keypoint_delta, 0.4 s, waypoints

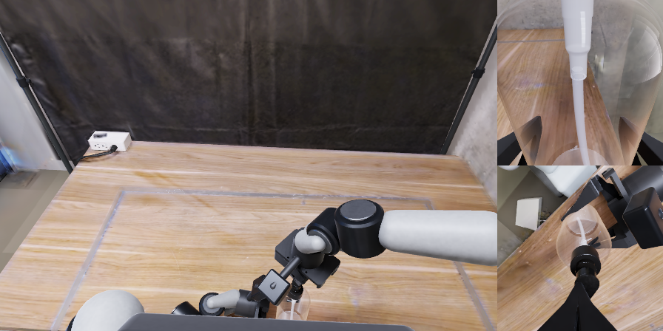R 113 584 315, 1 100 -1, -70 1 71, 0. L 117 736 315, 98 9 -16, -16 0 -99, 63. Camera 795, 1 67 75, 100 -2 0

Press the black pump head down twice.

R499498501498501503497500503 L500500500507499541493500461
